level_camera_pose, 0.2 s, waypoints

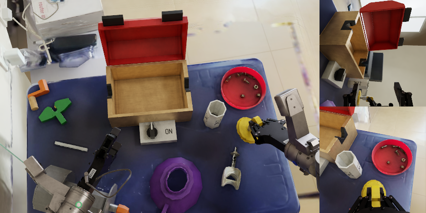R 246 891 299, -38 69 62, 89 10 44, 14. L -102 824 235, 44 17 88, 7 -99 16, 69. Camera 988, 0 93 36, 100 0 0
R562723325462569562589510544014 L474706309544517588507401516069

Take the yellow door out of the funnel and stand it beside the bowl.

R564725328466570562589503545000 L475706309545517588507401515070
